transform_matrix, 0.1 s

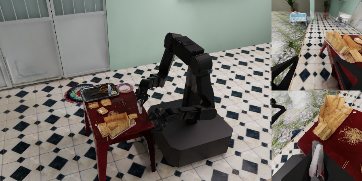R 396 84 108, 47 54 -70, 67 -74 -12, 22. L 422 334 129, 93 -2 -36, -1 -100 3, 99. Camera 910 1424 1223, -28 -78 -56, -94 34 0
right matrix: 0.582 0.665 0.467 0.396 0.409 -0.736 0.539 0.084 0.703 -0.123 -0.700 0.108; gripper: 0.022
left matrix: 0.361 -0.009 0.933 0.422 0.023 -1.000 -0.018 0.334 0.932 0.027 -0.360 0.129; gripper: 0.099

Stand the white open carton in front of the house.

right matrix: 0.572 0.687 0.448 0.393 0.427 -0.715 0.553 0.118 0.700 -0.125 -0.703 0.106; gripper: 0.019
left matrix: 0.361 -0.007 0.933 0.422 0.023 -1.000 -0.017 0.334 0.932 0.028 -0.360 0.129
